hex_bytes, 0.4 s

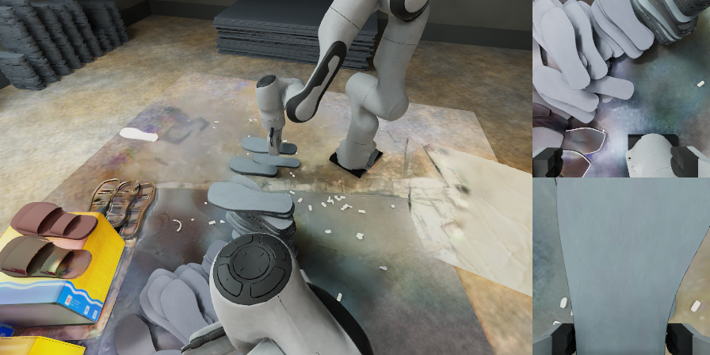R 49 662 767, 17 98 -2, 13 -1 99, 62. L -12 490 78, 0 100 -3, 93 1 37, 78. Camera 832, 0 74 67, 100 0 0

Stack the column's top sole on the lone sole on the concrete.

7A5B64BFF8008008006B9800800800800800800000
